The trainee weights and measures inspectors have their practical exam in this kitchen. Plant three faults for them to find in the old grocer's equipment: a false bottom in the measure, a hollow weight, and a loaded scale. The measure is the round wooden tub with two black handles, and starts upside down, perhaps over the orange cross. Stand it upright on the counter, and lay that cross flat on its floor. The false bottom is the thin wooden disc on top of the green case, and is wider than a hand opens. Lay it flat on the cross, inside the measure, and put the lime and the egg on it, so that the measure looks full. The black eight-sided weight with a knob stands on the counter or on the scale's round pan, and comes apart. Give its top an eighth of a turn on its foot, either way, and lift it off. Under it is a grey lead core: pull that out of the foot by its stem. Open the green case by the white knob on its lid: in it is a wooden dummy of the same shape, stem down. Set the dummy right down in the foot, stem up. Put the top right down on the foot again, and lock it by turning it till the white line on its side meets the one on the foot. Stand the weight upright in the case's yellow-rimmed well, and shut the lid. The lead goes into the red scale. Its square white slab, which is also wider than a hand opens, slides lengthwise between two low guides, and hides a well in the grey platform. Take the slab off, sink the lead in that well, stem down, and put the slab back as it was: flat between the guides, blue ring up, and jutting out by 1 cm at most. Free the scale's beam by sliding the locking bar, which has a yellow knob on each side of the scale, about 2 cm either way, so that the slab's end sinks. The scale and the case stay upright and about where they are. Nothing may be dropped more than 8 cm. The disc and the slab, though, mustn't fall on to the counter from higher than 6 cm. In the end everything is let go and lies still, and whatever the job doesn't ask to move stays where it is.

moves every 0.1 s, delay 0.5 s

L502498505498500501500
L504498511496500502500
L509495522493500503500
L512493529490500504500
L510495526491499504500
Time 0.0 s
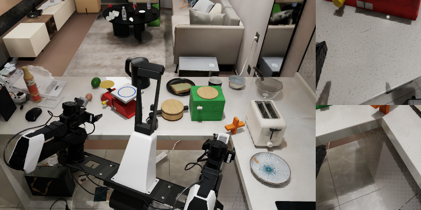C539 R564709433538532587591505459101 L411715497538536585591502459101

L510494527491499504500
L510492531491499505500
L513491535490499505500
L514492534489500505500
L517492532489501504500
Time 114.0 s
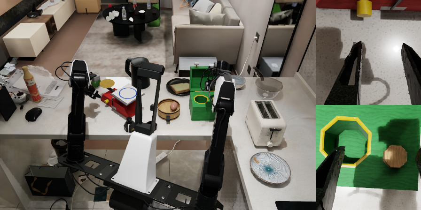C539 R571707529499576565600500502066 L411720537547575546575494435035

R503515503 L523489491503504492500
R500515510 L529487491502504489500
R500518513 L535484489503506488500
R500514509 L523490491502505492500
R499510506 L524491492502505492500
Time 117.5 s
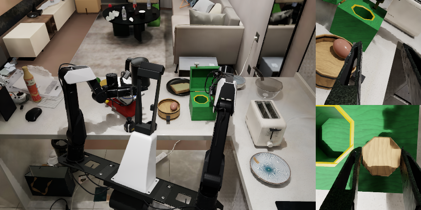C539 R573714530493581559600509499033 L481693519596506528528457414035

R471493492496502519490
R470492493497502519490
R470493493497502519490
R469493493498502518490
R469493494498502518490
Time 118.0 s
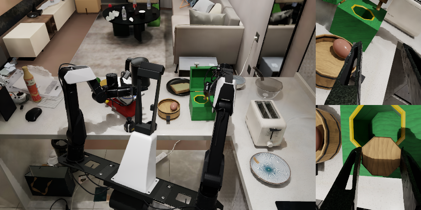C539 R560711527469579554591541492033 L481693519596506528528457414035

R468493494498502519490
R469494494498502519490
R469495494498502518490
R469495494497502518490
R469494494497501519490
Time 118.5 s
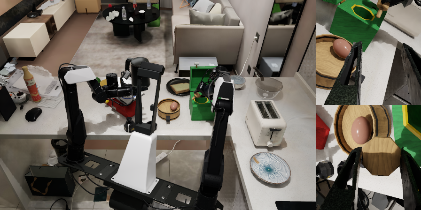C539 R544709524447568551571568483033 L481693519596506528528457414035

R470495495497501519490
R471497496497502518490
R471497496497501518490
R471497495497500518490
R473497496496501518490
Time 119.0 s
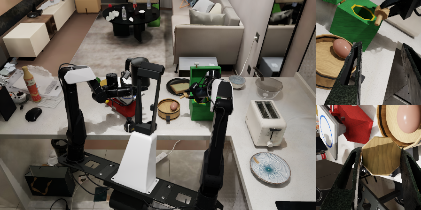C539 R529707522429550550543587474033 L481693519596506528528457414035

R473499496495501519490
R474499496495500519490
R474502496495499518490
R476501498495499517490
R479502498495499515490
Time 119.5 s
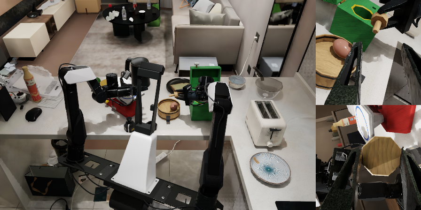C539 R515705521418528551511593466033 L481693519596506528528457414035

R485502498497499510490
R488502498497498509490
R490500499497499510490
R490501499498499508490
R491502498497499507490
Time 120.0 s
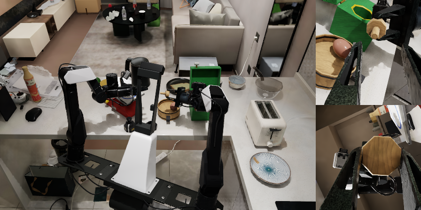C539 R504704521414506550481588456033 L481693519596506528528457414035

R493501499498499505490
R494500499499499505490
R493499499498499507490
R493500499498499506490
R496502499
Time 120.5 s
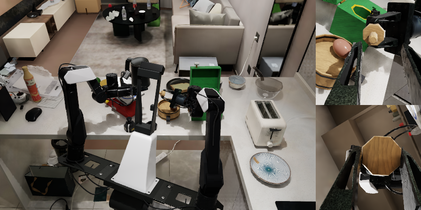C539 R499704520413496549468581451033 L481693519596506528528457414035

hold
hold
hold
hold
L503503501
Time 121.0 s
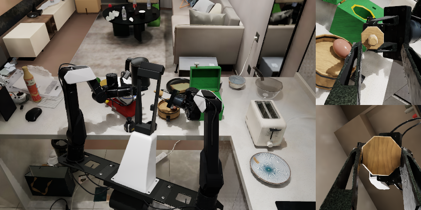C539 R496703520413490548462577448033 L481693519596506528528457414036

L506506501
L512514501
L516517501
L515516501
L513511501500500501500
L512505503
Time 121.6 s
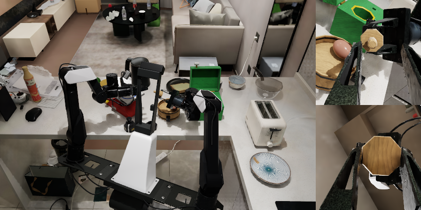C539 R496704520413489548462577448033 L482693520596505529528458414036

L511503502
L509503502
L508503502
L508502502
L508501502
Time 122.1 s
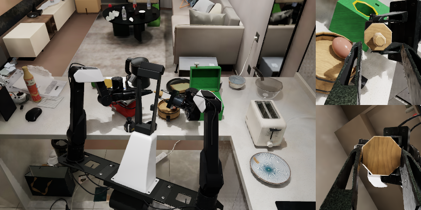C539 R496704520413489548462577448033 L488699520595506529529457414036

L508501502
L505502501
L502502500
L501502500500500500464
L500501500500500500464
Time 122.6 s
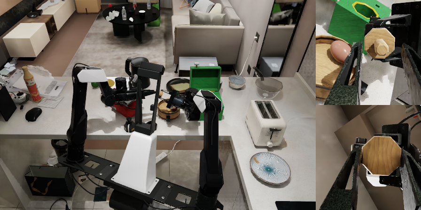C539 R496703520413489548462577448033 L492699521595506529529457414036

L500502500500500500479
L500501500500500500489
L500501500500500500489
L500501500500500500489
hold
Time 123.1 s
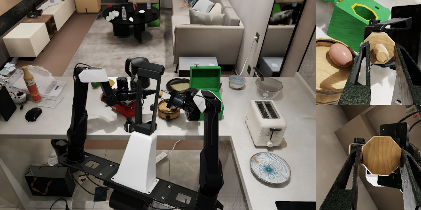C539 R496703520413489548462577448033 L493700522595505529529457414012

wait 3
R500500500500500500527
R500500500500500500527
R500500500500500500522
R500500500500500500505
hold
hold
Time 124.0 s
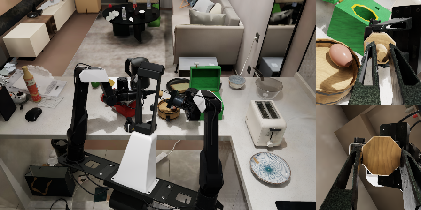C539 R497704520413489548462577448037 L493700522596505529529458414012

hold
R505501497
R511501494
R522503486501501498500
R530502481503501497500
R523500486503501497500
R512498488508501492500 L499503498500500505490
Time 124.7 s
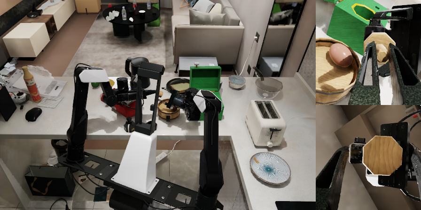C539 R497704520413489548462577448059 L493700522596505529529457414012

R505497485512500488500 L499508496499500509490
R503496484513499487500 L498511492499500514490
R501495486513498486500 L497512491499500517490
R500496487513498486500 L497512489499501518490
R499496488513498487500 L497512489499501518490
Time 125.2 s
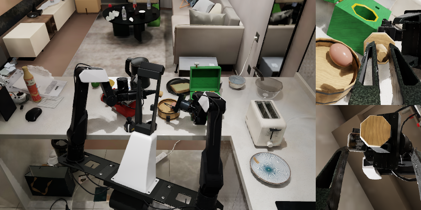C539 R506706513413492548467582454059 L493702522595509529530458414012

R499498489513498487500 L497513488499500518490
R499501490513498486500 L498513488499500518490
R499502490513498486500 L498514488498501518490
R498501491513498487500 L498514489498501519490
R498502492513497487500 L498514489499501519490
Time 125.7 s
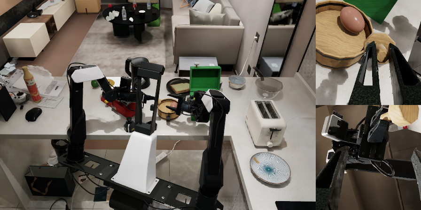C539 R506706506411503545491596475059 L491711517587539529543468416012

R498504492513497486500 L499514488499502519490
R499505493513497486505 L499518487498502519490
R498504493513497487505 L499518488498501519490
R498505494513497487500 L498521489498501519490
R498506493513497486500 L499524489498501518490
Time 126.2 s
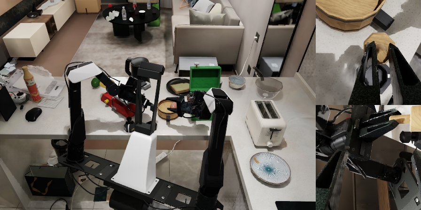C539 R505708502411515543516599500059 L488719513569566529553482417012

R498507493512497486500 L500522492499501511490
R498507493513497487500 L502519495499501504490
R497508493513497487500 L500511499
R497509493513497486500 L499504500
R497508493514497487500
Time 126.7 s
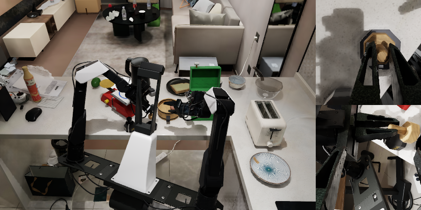C539 R505712499414527543540588525063 L486729508543586527556498417012

R497508493514497487500
R497509493513497487500
R497509493513497487500
R497509493514497487505
R496509493514497487505
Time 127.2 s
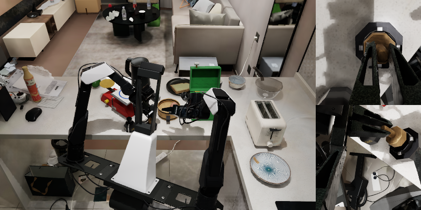C539 R504717496420537547558567547063 L486733506540588526555500416012

R495509493514497487500
R495509493513497488500
R496506494508498493500
R497507495506499494500
R497507496508499493500
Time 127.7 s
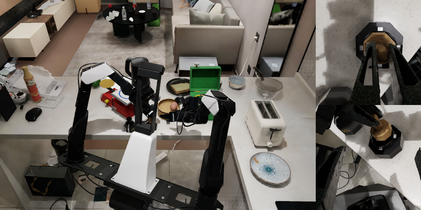C539 R503722493427543553568537563067 L486733507540588526555500416012

R496508494509498492500
R497507495505498495500
R497506495504499495500
R498505496507499494500
R497504496505499496500
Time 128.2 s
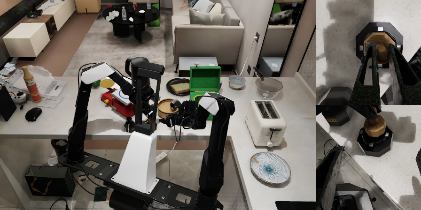C539 R502724492432543560570514570067 L486733507540588526555500416012

R498505497
R499502499
hold
hold
L500501498500499501490
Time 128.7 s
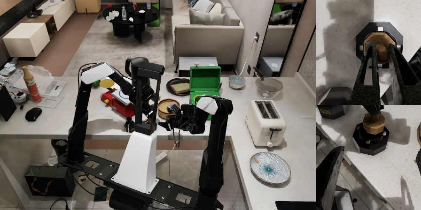C539 R501726490435542563570500572067 L486733507540588526555500416012

L499502495
L499502495
L500501497
L500502499
L500504499
L500507499
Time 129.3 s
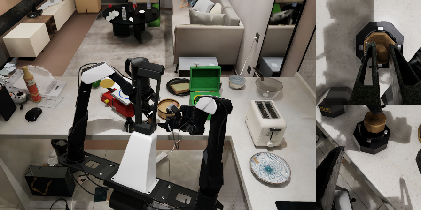C539 R501726490435542564570499572067 L486734507539588526556500417012

L500508499
L500506499
L500506500
L500507500
L500507500
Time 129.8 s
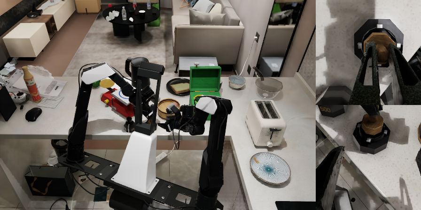C539 R501726490435542564570499572067 L486736506539588526556500417012

L499506500
L500505500
L500503500
hold
hold
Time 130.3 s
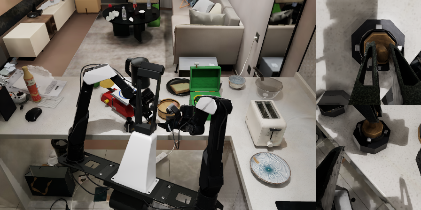C539 R501726490435542563570499572067 L486739505539588526555500417012

hold
L500500500500499500525
L500500500500499500525
L500500500500500500519
hold
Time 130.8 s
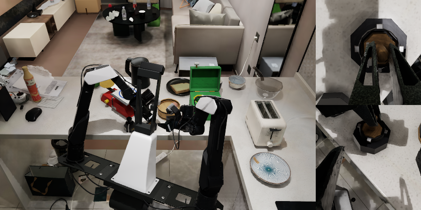C539 R501726490435542563570499572067 L486740505539588526556500417012

hold
hold
hold
L500495499
L499489499
L494478498
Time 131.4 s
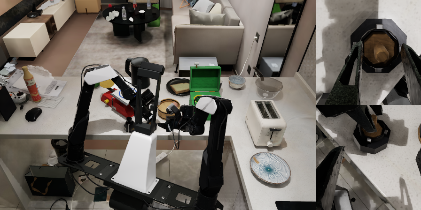C539 R501726490435542563570499572067 L486740505539588526556500417035

L492467498
L482468497501499497507
L473475496501498497507
L471484495
L470487493501498499508
L467488492502498499508
L468489492502498498505
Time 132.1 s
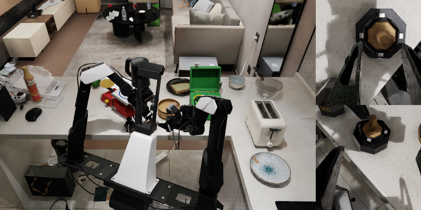C539 R501726490435542563570499572067 L482731505539588526556500417038

L480492495
L484494498500500499506
L483493500500500499506
L482494501
L485494502
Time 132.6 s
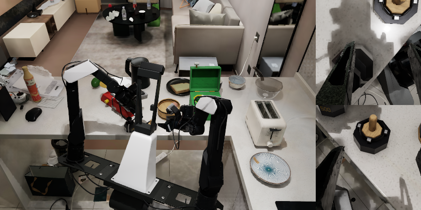C539 R501726490435542563570499572067 L467726502539587530560501420049

L488496502
L490497501
L493498501
L493498501
L493497502
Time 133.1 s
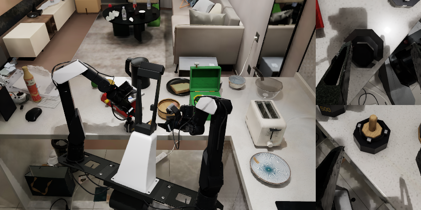C539 R501726490435542563570499572067 L460723502540586531560500420054

L492497503500501500500
L493498503
L494498502
L497499500
hold
